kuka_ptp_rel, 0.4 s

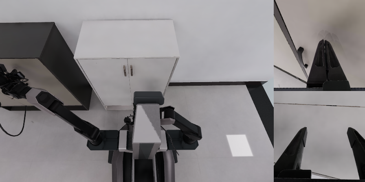R joints 82 137 -39 -80 -62 -75, 198 65 124, 91 34 -25, 25 3 97, 59. L joints 70 123 -116 4 -45 5, 339 796 387, 87 41 -27, 43 -90 2, 0. Camera -166 48 1080, 46 0 -89, -1 -100 0

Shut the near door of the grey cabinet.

R: GRIP(59.6)
L: PTP_REL {A1 4.25, A2 -6.35, A3 10.34, A4 -3.38, A5 -4.42, A6 1.14}
L: GRIP(71.3)
